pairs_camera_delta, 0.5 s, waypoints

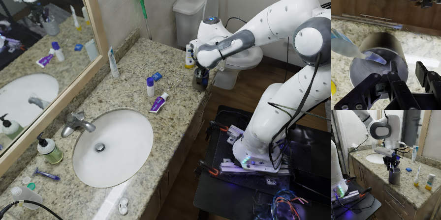R 176 -154 1222, 0 58 82, -32 77 -55, 34. Camera 1000, 0 -58 -81

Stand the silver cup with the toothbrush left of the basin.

position x=+0 y=+0 z=+0 rotation rx=-0.2 ry=+0.4 rz=-0.2 grip=-34
